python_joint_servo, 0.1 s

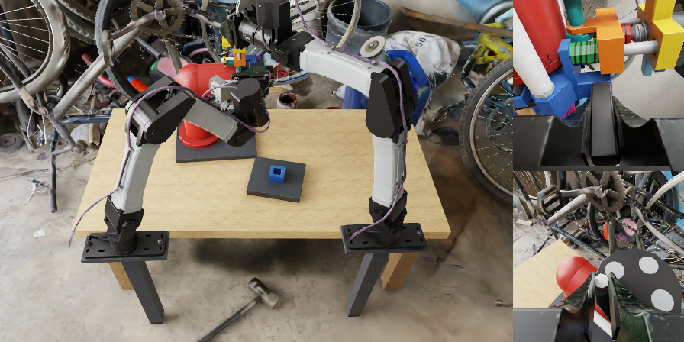R joints 45 104 98 1 6 -2, 417 61 821, 78 63 -8, 63 -77 5, 14. L joints -55 117 67 64 -62 -73, 412 -21 705, 98 13 12, -10 -9 99, 18. Camera -578 26 1402, 66 -3 -75, -4 -100 0
right.servo_j([0.791, 1.809, 1.716, 0.013, 0.111, -0.043])
right.gripper.move(0.014)
left.servo_j([-0.958, 2.040, 1.170, 1.119, -1.078, -1.273])
left.gripper.move(0.018)

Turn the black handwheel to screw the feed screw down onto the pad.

right.servo_j([0.777, 1.896, 1.828, -0.007, 0.131, -0.048])
right.gripper.move(0.000)
left.servo_j([-0.957, 2.069, 1.188, 1.108, -1.129, -1.256])
left.gripper.move(0.000)
